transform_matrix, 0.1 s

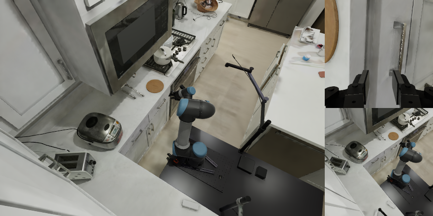R 459 -394 32, 67 -3 -74, -74 -5 -67, 27. Camera -21 605 1434, 29 -49 -82, -86 -50 0
matrix: 0.019 -0.743 0.669 0.459 -0.998 -0.048 -0.026 -0.394 0.052 -0.668 -0.742 0.032; gripper: 0.027

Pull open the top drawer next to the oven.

matrix: -0.013 -0.780 0.625 0.486 -1.000 0.009 -0.010 -0.392 0.002 -0.625 -0.780 -0.060
